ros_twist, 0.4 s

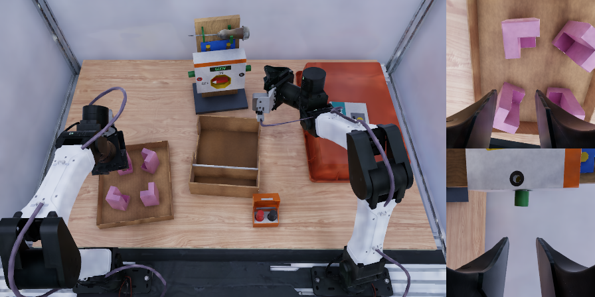R 544 -103 183, 64 74 -20, 25 4 97, 31. L 274 321 109, 42 9 -90, 23 -97 0, 42. Camera -164 10 947, 51 2 -86, 1 -100 -1

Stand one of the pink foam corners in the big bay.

right_twist: {linear: {x: 0.000, y: 0.000, z: 0.000}, angular: {x: 0.00, y: 0.00, z: 0.00}}
right_gripper: {position: 0.032}
left_twist: {linear: {x: 0.015, y: 0.003, z: -0.026}, angular: {x: 0.00, y: 0.00, z: 0.02}}
left_gripper: {position: 0.042}
